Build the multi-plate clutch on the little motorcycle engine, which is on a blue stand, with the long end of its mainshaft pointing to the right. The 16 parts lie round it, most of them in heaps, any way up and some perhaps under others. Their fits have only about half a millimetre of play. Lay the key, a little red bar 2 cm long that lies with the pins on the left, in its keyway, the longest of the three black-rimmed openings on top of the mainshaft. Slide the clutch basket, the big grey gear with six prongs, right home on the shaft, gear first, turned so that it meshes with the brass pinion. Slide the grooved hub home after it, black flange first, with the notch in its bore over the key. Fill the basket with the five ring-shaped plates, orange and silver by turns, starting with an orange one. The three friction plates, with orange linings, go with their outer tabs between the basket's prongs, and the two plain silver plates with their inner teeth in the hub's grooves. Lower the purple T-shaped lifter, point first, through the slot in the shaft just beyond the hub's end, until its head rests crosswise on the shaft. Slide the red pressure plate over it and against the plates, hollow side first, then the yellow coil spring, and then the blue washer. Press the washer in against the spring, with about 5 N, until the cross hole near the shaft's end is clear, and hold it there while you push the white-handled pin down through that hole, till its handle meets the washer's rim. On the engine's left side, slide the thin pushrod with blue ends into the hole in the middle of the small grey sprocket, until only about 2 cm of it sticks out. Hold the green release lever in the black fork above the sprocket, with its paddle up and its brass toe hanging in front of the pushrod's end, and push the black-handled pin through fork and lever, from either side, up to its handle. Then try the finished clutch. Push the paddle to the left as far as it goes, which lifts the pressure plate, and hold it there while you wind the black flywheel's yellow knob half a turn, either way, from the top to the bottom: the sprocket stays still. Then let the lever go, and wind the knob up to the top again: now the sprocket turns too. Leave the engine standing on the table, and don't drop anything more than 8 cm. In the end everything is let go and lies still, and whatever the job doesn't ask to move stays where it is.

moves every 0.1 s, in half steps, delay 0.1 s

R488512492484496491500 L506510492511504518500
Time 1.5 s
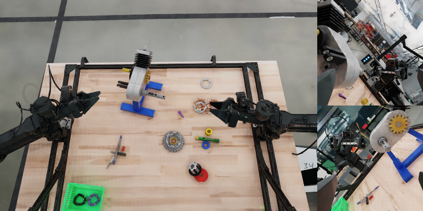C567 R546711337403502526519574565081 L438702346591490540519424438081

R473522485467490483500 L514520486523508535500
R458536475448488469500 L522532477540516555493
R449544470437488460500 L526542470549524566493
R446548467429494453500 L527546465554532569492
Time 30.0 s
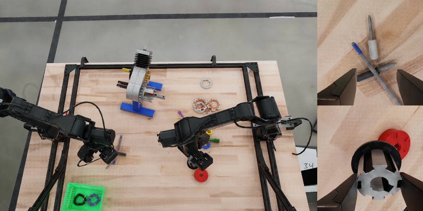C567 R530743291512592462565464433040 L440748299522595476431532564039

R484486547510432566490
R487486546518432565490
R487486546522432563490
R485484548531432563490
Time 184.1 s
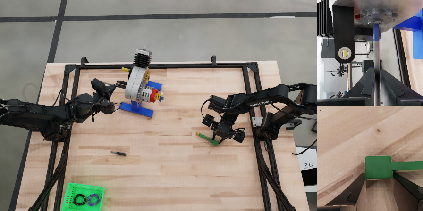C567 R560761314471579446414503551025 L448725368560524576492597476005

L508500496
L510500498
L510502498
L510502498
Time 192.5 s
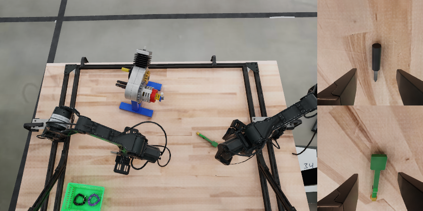C567 R563749309472595516449499414038 L455751299468595507479500402038

hold
hold
hold
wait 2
R489524501500506500493 L489524501499500502485
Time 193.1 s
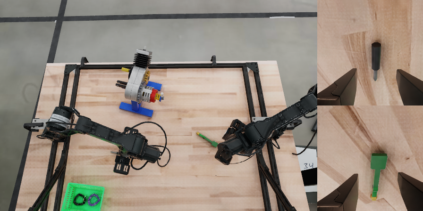C567 R563749310472595516449499414038 L455751299468594507479500402038

R479546500500510500493 L479548503500500503485
R479552503500510500494 L478552505500502503488
R485546505500506500500 L482544503
R492532506 L489530501
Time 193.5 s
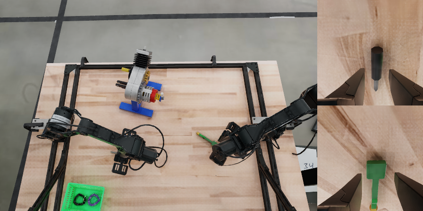C567 R559757310473595517445499417031 L451759300467594507478500402022

R496520505 L493520502
R499508502 L499508502
hold
R500500500500500500481 L498502499500500500485
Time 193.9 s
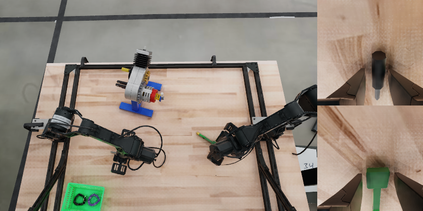C567 R558761310473595517444499417031 L450762300467594507478500402021

R502502501501500498481 L498502499500500500485
R502502501501500498488 L500500500500500500492
R500500500500500500491 L500500500500500500495
R500500500500500500491
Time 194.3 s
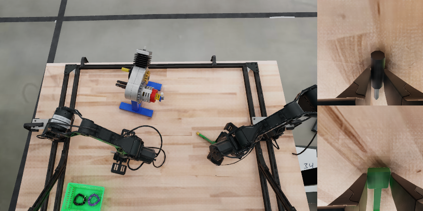C567 R558761310473595518444499417022 L450762300467594508478500402011

R500500500500500500491
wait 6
R496474499499502502490 L497474503497500497490
R491448495497504503490 L496446505494500498490
R463436479491518511490 L488434527472506484490
R437440463484532515490 L478438547449512470490
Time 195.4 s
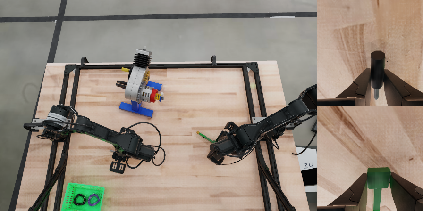C567 R557754310472595517442498418022 L449756301469595503478496403011

R401444453475546526490 L475446570443520446490
R387448451470554529490 L477448580446526431490
R379448457466558531490 L472452589464530419490
R375446465464558533490 L476450590479528411490
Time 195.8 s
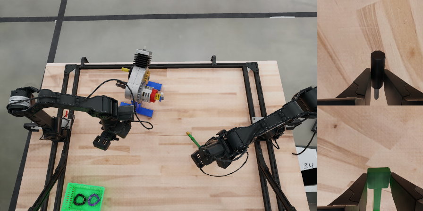C567 R537744300461591512422474443022 L445744315504595469458473413011

R375444478463556531490 L480450591502528408490
R374442485462556533490 L483450591516526406490
R374438498459556533490 L483454591534524414490
R374438509457556535490 L485454592546520418490
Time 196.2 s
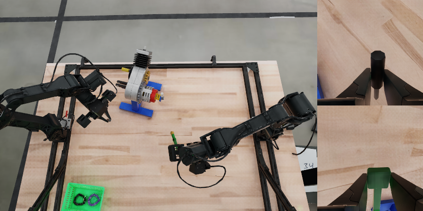C567 R512733296446583509416447487022 L440735333553576463435509425011

R377436524457554535490 L486454591559516427490
R382434534455552535490 L486456591567514431490
R386434548455550535490 L489456590575512440490
R390436556453548536490 L489456590581506445490
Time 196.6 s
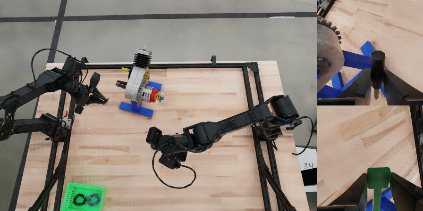C567 R487721301430571510435432534022 L438726352584551482448567448011

R398434571453546536490 L492460587583502458490
R406434577452542538490 L491462582582500465490
R415436588452540538490 L494470560563500478490
R421434596454536539490 L496480541546500486490
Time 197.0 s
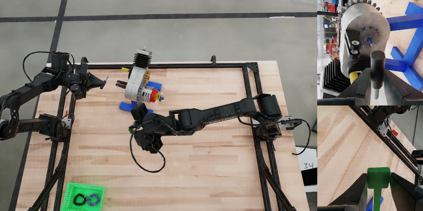C567 R467709316418555514470437571022 L437719369596528502472596496011

R430436604455534538490 L499492520520500496490
R438438610455530538490 L499496507507498498490
R450440612456526539490
R457442616459524539490
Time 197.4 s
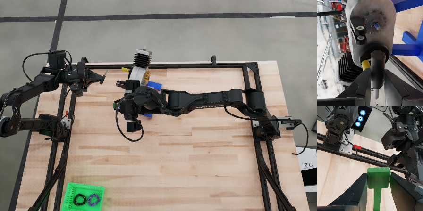C567 R453697337410538520504459591022 L436717373597524506476597508011

R466444621460522537490
R470442622459518539490
R480478601466514524490
R485512582472512511490
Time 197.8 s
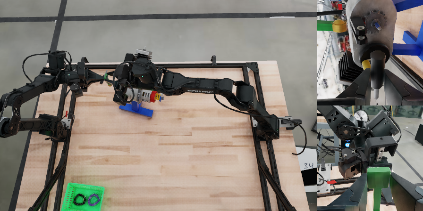C567 R446687361406521527525490596022 L436717373597524506476597508011

R488554542482506490490
R493572515488502480490
R500564500494500479490
R505548497495500485490
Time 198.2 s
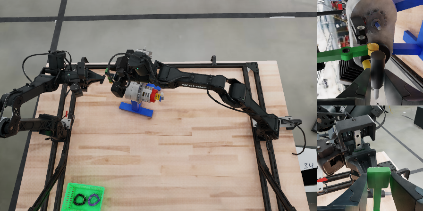C567 R445697369409531528529499596022 L436717373597524506476597509011

R506520500498500493490
R503506500
hold
hold
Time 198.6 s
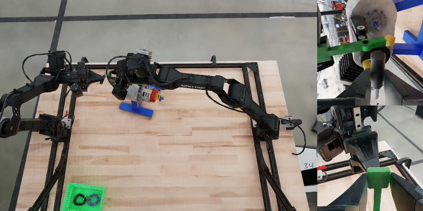C567 R446702369411536528529499596022 L436717373597524506476597509012

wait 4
R503502500500500503490
R505506497502498504490
R506504500
R507498498
R510500498
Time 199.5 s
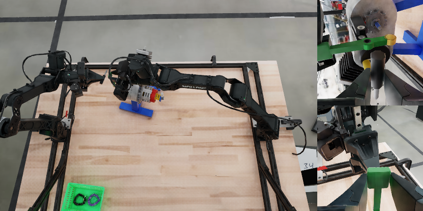C567 R447702369410534527529499596022 L436717373597524506476597509011

R507500498
R506500500
R507498498
R507502498
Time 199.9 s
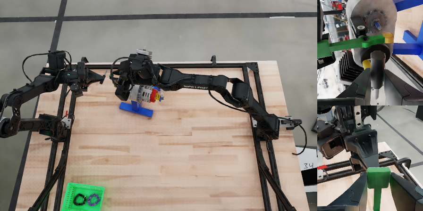C567 R448702368410534527529499596022 L436717373597524506476597509012

R506500500
R506500500
R507500498
R507500501
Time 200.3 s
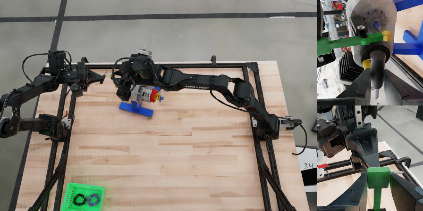C567 R449702368410534527528499596022 L436717373597524506476597509012

R508500499
R510500498
R510498498
R507498498
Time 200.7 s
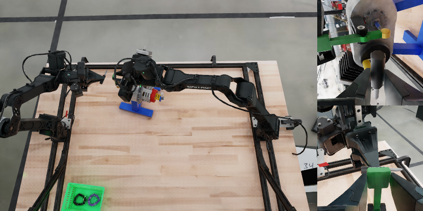C567 R451702367410534527528499596022 L436717373597524506476597509012

R507500498
R507500498
R504500498
hold
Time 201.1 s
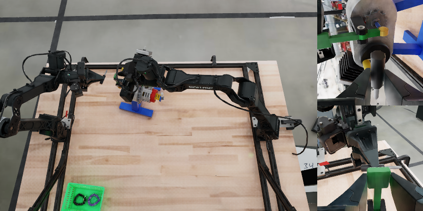C567 R452702367410534527528499596022 L436717373597524506476597509012

hold
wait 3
L509500471
L518500439
L524504423497502500490
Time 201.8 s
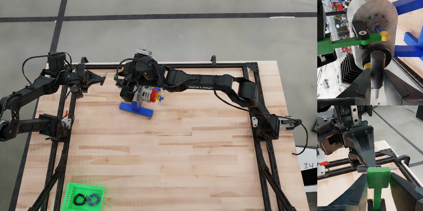C567 R452702367410534527528499596022 L438717369597524506476597510012

L521502426
L527502434
L531502442
R503498503 L535502462498500499490
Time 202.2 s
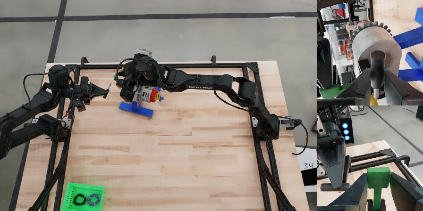C567 R452702367410534527528499596022 L443717355597524505475596509012

L537500479
L522498490
L507502498
hold
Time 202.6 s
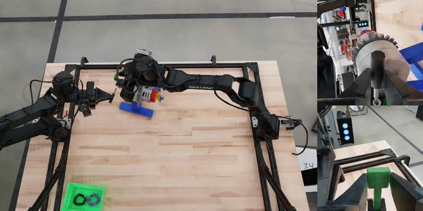C567 R452702367410534527528499596022 L448717351597524505476597509012

hold
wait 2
L500500503500498500490
L502500504500496500490
L502502507
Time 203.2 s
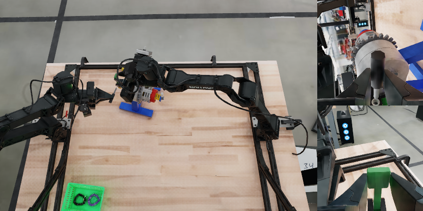C567 R453702367410534527528499596022 L448717351597524506475596509012

L502500510
L504498508
L504496508
L504496508
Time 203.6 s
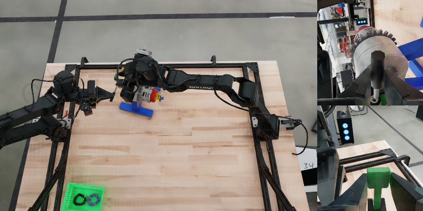C567 R453702367410534527528499596022 L449718353597524507475596508012

L502498507
L503498505
L502498507
L502496507
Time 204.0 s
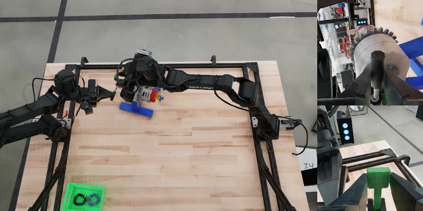C567 R453702367410534527528499596022 L449717354597524507475596509012

L502498507
L502498507
L502498507
L502498507
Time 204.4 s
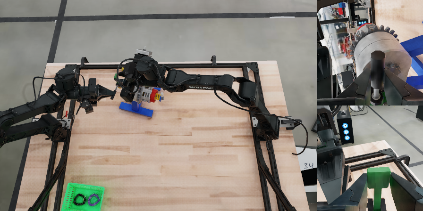C567 R453702367410534527528499596022 L449717355597524506475597509012

L502498510
L504498508
L502498507
L501498508
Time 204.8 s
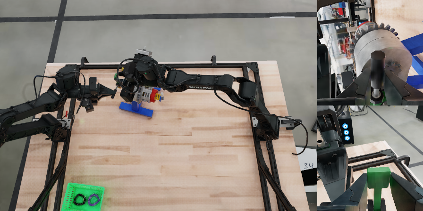C567 R453702367410533527528499596022 L450717356597524506476597509012

L500500500
L500500500
hold
hold
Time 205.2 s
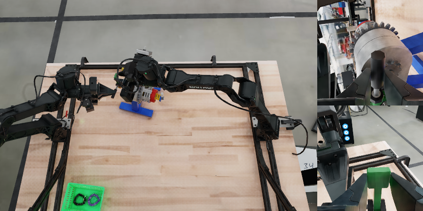C567 R452702367410533527528499596022 L450717356597524506476597509012

hold
hold
L500500497
L498500496
hold
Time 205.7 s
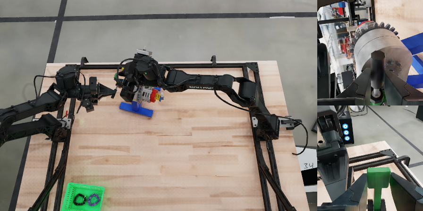C567 R452702367410533527528499596022 L450717356597524506476597509012

hold
hold
hold
L498498499
L497498500
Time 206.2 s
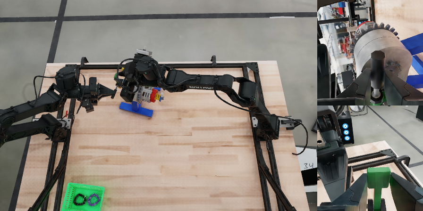C567 R453702367410533527528499596022 L450717356597524506475597509012

L499500504
L500500506
L502500507
L502498507
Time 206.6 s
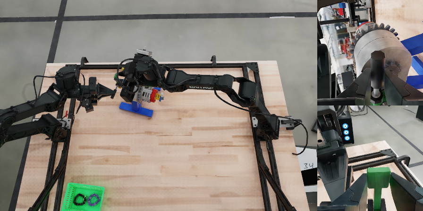C567 R453702367410533527528499596022 L450717356597524505476597509011

L502498507
L501500508
L502498510
L502498510
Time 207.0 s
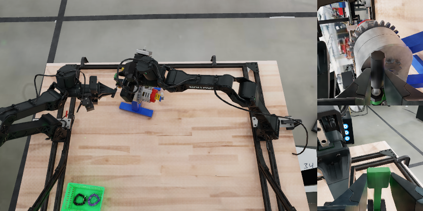C567 R452702367410533527528499596022 L450717357597524505476597509011

L502498513
L502498510
L502498507
L502500510
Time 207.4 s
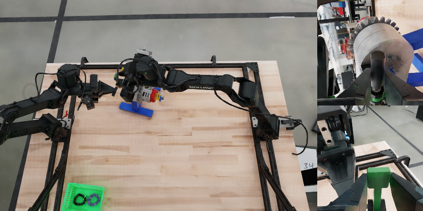C567 R452702367410533527528499596022 L451717359597524505476597508011

L501500508
L500500500
L500500500
hold
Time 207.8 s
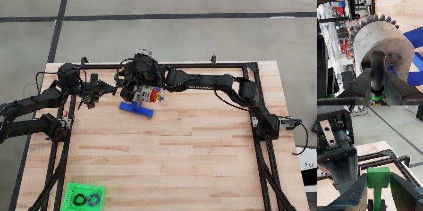C567 R452702367410533527528499596022 L451717359597524506476597509011

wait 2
L500500503
R498496499 L500498506
L499498504
hold
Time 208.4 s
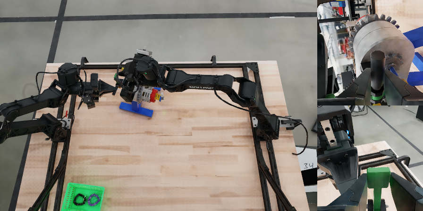C567 R452702367410533527528499596022 L451717360597524505476597508011

hold
hold
L500500500
hold
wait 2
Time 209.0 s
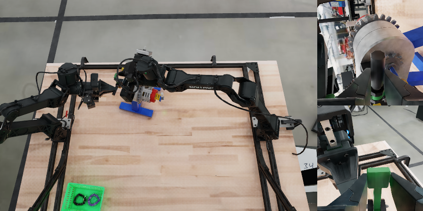C567 R452702367410533527528499596022 L451717360597524505476597508011

hold
R500500500499500502514
R500500500500500500512 L500500503
R510500495500500500508
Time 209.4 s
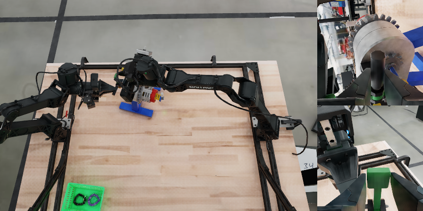C567 R453702367410533527528499596028 L451717360597524505476597508011

R520498496 L502498504
R517498496500500500488 L502500504500500500514
R508498496500500500488
R500498500500500500480 L500500503500500500514
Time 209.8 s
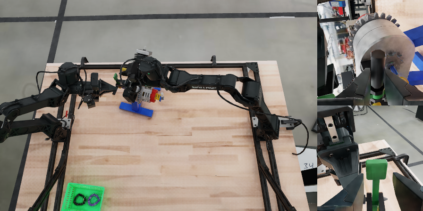C567 R455702366410533527528499596025 L451717361597524506476597508018

R497502500500500500486 L500500497
R497498500499500502493 L478496495497502500500
L456492497494500500500
L462494505469494497500
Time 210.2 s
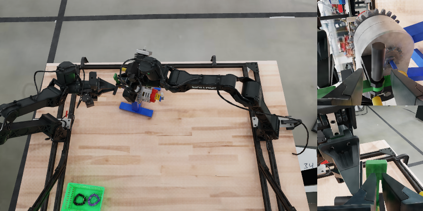C567 R455702366410533527528499596006 L448716361597524507476597507026

L479498509443488493500
R500496497 L489500517420480490500
L492500522411476487500
L493502523404474487500
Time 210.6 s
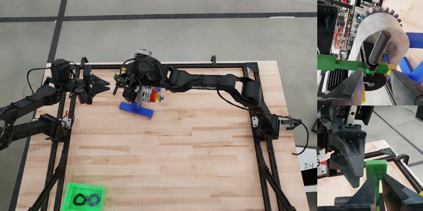C567 R455702366410533527529500596006 L444716363597523507481592465026

L496504523404476487500
L499502523405476485500
L499502523406476484500
L502502523406478484500
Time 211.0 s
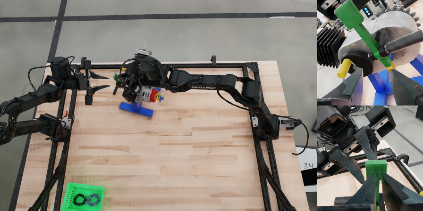C567 R455702366410533527529500596006 L443716368597520511500550414026

L503502524405478482500
L506500524405478482500
L506502524405478482500
L509502523406480481500
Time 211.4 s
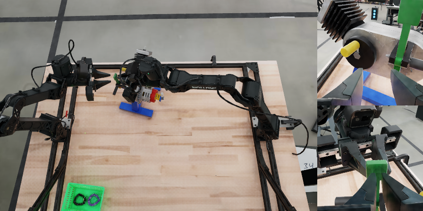C567 R455702366410533527529500596006 L444716373597518515518485403026

L509502523405480479500
L512500523406480478500
L513502522406480478500
L517502520406482475500
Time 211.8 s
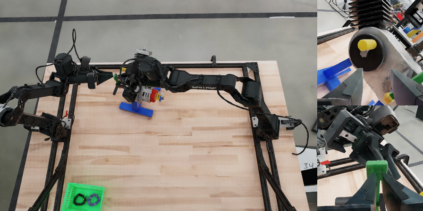C567 R455701366410533527529500596006 L446717378597516519525427436026

L519502521404484477500
L520502520407484476500
L522500521413486476500
L518500513435490481500
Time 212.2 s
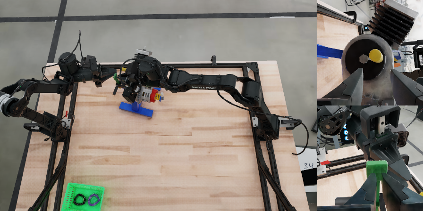C567 R455701366410533527529500596006 L450717383597514521515401497026

L512500510455492488500
L505502504480496496500
L502500501494500498500
hold
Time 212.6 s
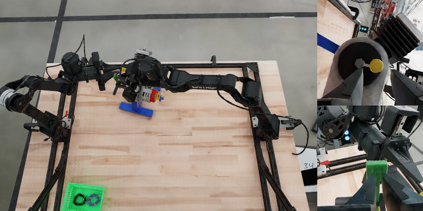C567 R455701366410533527529500596006 L452718385596514523508403525026

hold
hold
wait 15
R494500500 L517502499
R490500505 L534504500
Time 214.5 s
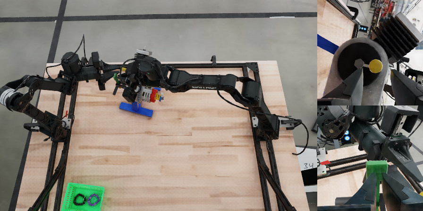C567 R455701366410533527529500596006 L452718384597513522508403524026

R488502505 L539502504
R489500504 L535502509
R487500502 L520502507
R489500504 L507502504
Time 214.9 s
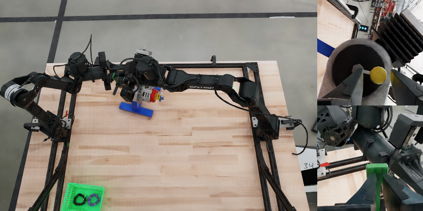C567 R452701367410533527529500596006 L459718385597514522508403524026

R495502503 L499500502498498499482
L500500500498500499482
L500502500500500500489
L499502502499498502493
